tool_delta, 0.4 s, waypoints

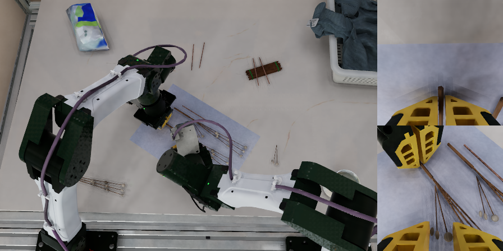R -45 824 255, -24 66 71, 95 0 32, 18. L -105 838 334, 14 99 -8, 57 -1 82, 3. Camera 856, -4 93 35, 100 4 0

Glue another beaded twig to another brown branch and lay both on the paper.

R495499504502500501482 L500502499499500500497
